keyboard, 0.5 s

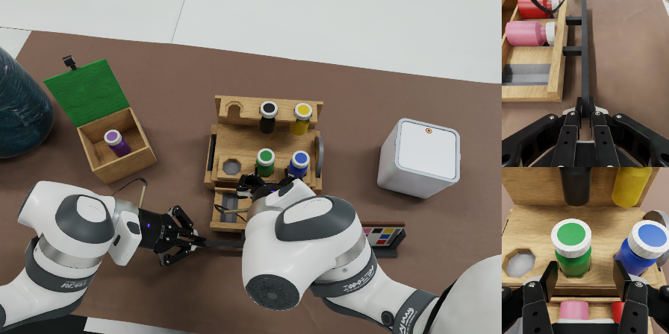R 55 657 294, 6 62 78, 100 -2 -6, 62. L -106 738 156, 74 67 -5, -7 0 -100, 11. Camera 777, 1 91 42, 100 -1 0

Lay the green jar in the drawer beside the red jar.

R> f1 w1 L> x11
